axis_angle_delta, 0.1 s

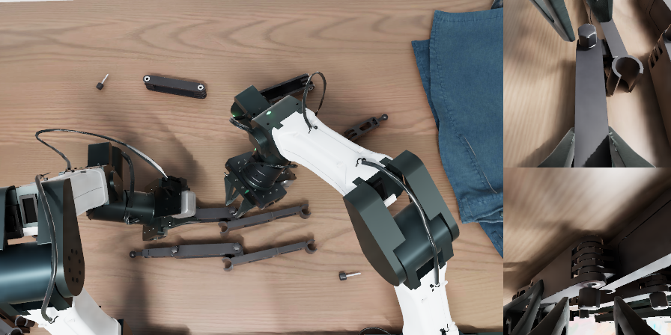R 261 62 55, -38 47 -80, -80 -60 3, 28. L 255 142 25, 1 -81 -59, -100 -2 0, 19. Camera 30 19 907, 34 1 -94, -2 -100 -2

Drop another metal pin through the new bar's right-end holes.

right position: -0.1 0.3 -0.6; rotation: -0.59 0.59 0.56 0.8; gripper: 2.3
left position: 0.0 0.0 0.0; rotation: -0.48 0.73 0.48 0.1; gripper: 1.1
